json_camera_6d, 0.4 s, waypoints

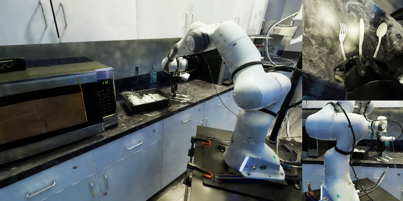R 192 -45 1294, 1 92 40, -37 37 -85, 19. Camera 511, 0 -91 -41
{"arm": {"position": [0.192, -0.045, 1.294], "rotation": [0.928, 0.144, -0.343, -0.372, 0.375, -0.849], "gripper": 0.019}}

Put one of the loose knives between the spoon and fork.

{"arm": {"position": [0.191, -0.044, 1.291], "rotation": [0.928, 0.147, -0.342, -0.372, 0.372, -0.851], "gripper": 0.019}}
